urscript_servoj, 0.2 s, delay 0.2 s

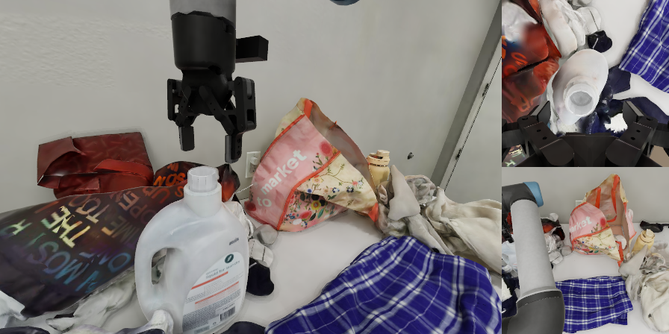R joints -164 -63 57 -84 -90 81, 620 317 333, 1 0 -100, -90 -43 -1, 85. Camera 358 403 404, 80 -50 -32, -51 -86 5
servoj([-2.8616, -1.1009, 0.9929, -1.4691, -1.5727, 1.4103])
rq_move(0)

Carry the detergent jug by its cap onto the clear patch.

servoj([-2.8584, -1.0952, 0.9906, -1.4645, -1.5748, 1.4140])
